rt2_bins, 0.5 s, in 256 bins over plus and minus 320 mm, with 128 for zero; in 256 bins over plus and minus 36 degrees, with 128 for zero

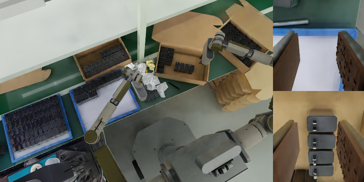R 506 -443 190, 0 1 -100, -77 63 1, 29. L 500 58 174, 1 -1 -100, -100 4 -1, 29. Camera 195 231 1389, 26 -13 -96, -46 -89 0

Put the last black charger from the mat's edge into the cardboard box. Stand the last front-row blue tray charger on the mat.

0 116 120 134 128 128 128 169 129 146 130 128 129 128 168
